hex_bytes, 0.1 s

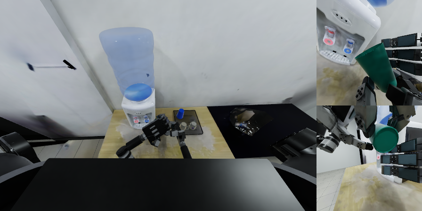R 40 639 311, -99 4 -12, 6 -73 -68, 43, tips -108 -60 135, -126 -132 133, -82 -127 132, -60 -147 125. L 16 626 327, -13 78 61, 36 -54 76, 46, tips -112 58 136, -125 131 130, -91 140 131, -61 150 124. Base. Camera 891, 1 75 66, 100 -1 0

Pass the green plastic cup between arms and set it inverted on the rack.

800800800800800800A368008008008008008008008008008008008007E67F58028157F2800986800800800800800800800800800800800800800800800
